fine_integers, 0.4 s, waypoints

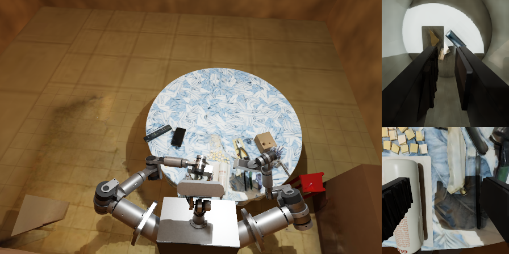R 318 -261 114, 22 11 -97, -12 -98 -14, 71. L 267 -6 68, -1 0 -100, -14 -99 0, 17. Camera -123 20 1351, 51 3 -86, 6 -100 -1
31770,-26098,11423,-29893,1967,-3198,7077,26705,-570,6751,-31330,2145,203,1736

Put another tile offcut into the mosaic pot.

31880,-25941,11563,-29964,1789,-3104,7010,26985,-512,12799,-31434,2124,119,1815
